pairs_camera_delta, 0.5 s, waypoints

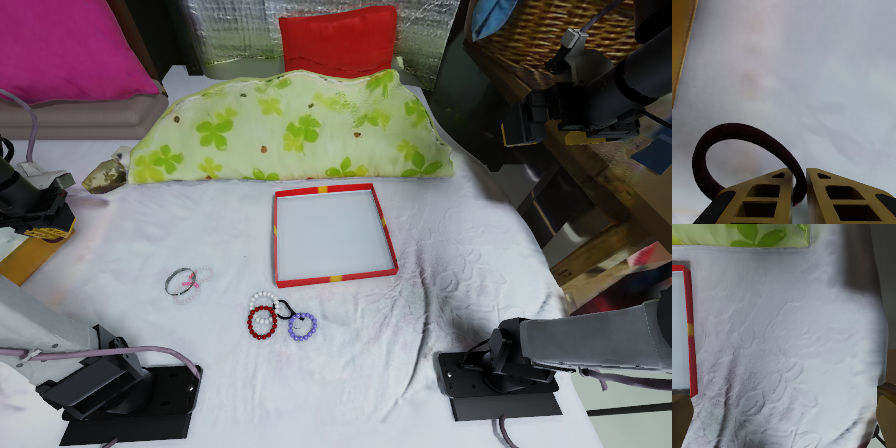R 325 -136 430, -5 17 98, 100 -4 6, 94. L -538 15 535, -4 62 79, 97 -16 17, 5. Camera 556, 3 -61 -79

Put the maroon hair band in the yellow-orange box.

R: position x=+0 y=+0 z=+0 | L: position x=-138 y=-16 z=+16 rotation rx=-0.6 ry=+5.5 rz=+4.7 grip=-5
